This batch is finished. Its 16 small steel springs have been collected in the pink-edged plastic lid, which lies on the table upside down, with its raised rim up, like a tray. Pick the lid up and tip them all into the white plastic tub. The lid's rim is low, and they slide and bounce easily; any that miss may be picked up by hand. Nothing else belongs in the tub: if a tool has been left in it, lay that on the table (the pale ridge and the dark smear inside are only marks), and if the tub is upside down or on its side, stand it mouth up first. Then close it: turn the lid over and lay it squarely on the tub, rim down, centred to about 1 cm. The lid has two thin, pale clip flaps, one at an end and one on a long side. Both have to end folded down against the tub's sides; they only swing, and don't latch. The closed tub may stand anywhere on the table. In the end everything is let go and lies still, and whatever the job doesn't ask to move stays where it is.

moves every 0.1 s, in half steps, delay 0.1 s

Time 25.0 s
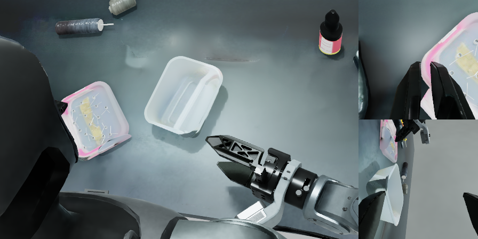C564 R473653300412505547500401510081e527618248 L398681336521578559594502465010e377633269

R494500503500500500460 L500442498
R494500503500500500464 L502438500
R492498503500500500484 L516442499500508498491
R491496506502500502494 L528444499498516498491
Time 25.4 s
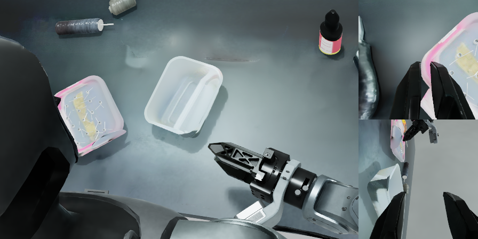C564 R472653300412506547499401511036e527619248 L399673336521578559593502464010e375630270

R491496506 L551452500500530498491
R491496508 L566468495497538496491
R491500506 L578482491495544497491
R489498506 L581486486491546495491
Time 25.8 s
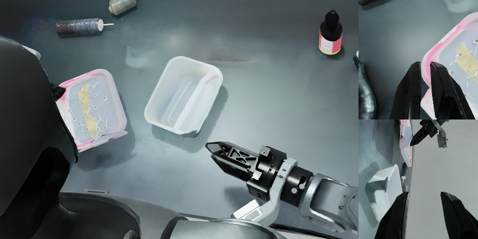C564 R471653301412505547500401510033e526619248 L406666337531577555586502450010e374627275

R491498506 L579488487491546497491
R491496508 L575492486491544497491
R489496508 L573492486492544499491
R489496508 L570492484492544499491
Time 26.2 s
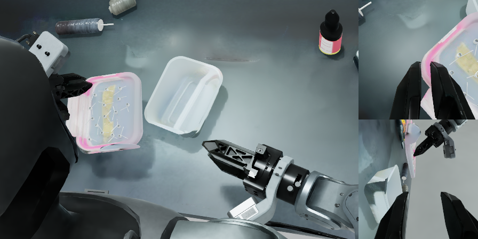C564 R470653302412505547499401510033e526620248 L421662336546577543570498428010e376625283

R489496506 L569494486492544501491
R489496506 L569496486492542499491
R489496506 L571494486492542499491
R489496508 L569492486492542499491
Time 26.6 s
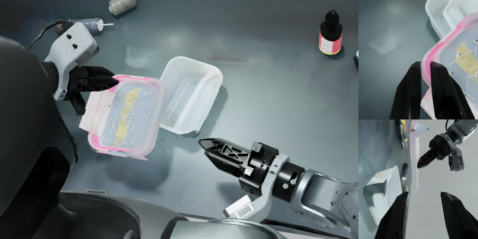C564 R469653302412506547499401510033e526621249 L433660335557577528548496413010e380624292

R493496505 L543496491494528501491
R493496505 L537498494494526501491
R492496503 L540494495496526499491
R493496505 L547486500498526498491
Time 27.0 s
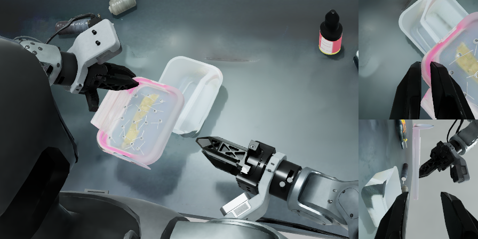C564 R468653303412506547499401510033e525622249 L442659333561578514531493405010e384623299

R494496503 L526492500498516498491
R494496503 L520492501498514500491
R494496503 L520490501500514498491
R494496503 L525488502500514498491
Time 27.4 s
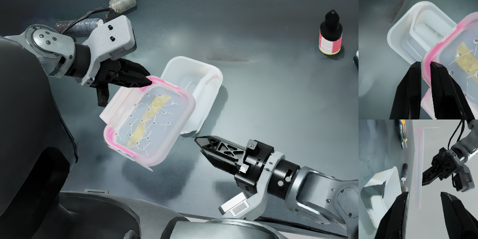C564 R467653303412505547499401510033e525622249 L447658332562578506520491402010e388622302

R494496503 L523490502500512498491
R496498503 L519488503500510498491
R496498503 L517488503500510498491
L519488503500510498491
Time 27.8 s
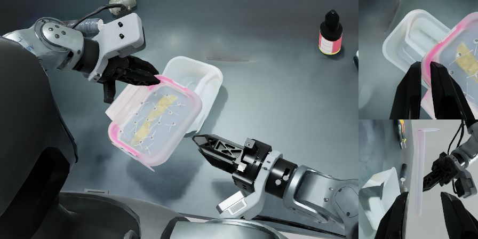C564 R467653304412505547500400510033e525623250 L451658332563578501514490401010e390621305

L519488505500510498491
L513490504502506500491
L505490505
L505488505
